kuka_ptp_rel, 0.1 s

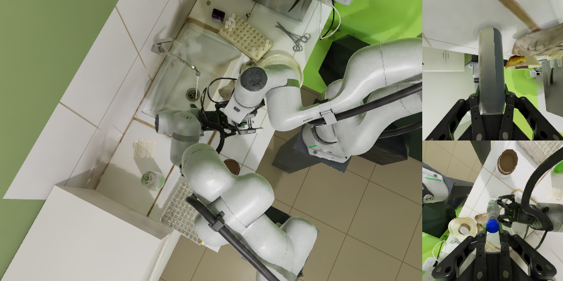R joints 39 -37 -17 -154 -12 117 -93, 329 -130 275, 1 -1 -100, 81 58 0, 32. L joints -5 31 -22 -116 -44 102 -34, 325 -131 136, -73 -52 -44, 58 -82 0, 58. Camera 283 209 1526, 8 -15 -99, -90 -45 0

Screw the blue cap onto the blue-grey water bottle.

R: PTP_REL {A1 -0.09, A2 0.55, A3 -0.41, A4 -0.54, A5 -0.14, A6 1.16, A7 -0.22}
R: GRIP(0.4)
L: PTP_REL {A1 -0.02, A2 -0.01, A3 0.05, A4 -0.01, A5 -0.01, A6 0.00, A7 0.05}
L: GRIP(18.1)
